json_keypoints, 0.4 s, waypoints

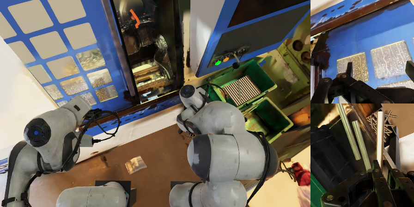R 466 -275 60, 5 -32 -95, 12 94 -31, 11. L 351 260 391, 49 0 -87, 2 100 1, 88. Camera 76 -40 1143, 38 2 -93, 1 -100 -1
{"right": {"points": [459.5, -236.5, 173.3, 464.0, -289.2, 64.5, 467.7, -259.8, 54.8]}, "left": {"points": [292.0, 260.2, 495.6, 351.8, 314.0, 391.4, 350.1, 206.2, 390.6]}}

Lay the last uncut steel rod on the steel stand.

{"right": {"points": [485.7, -244.6, 147.1, 490.4, -298.4, 39.5, 488.3, -280.0, 32.0]}}
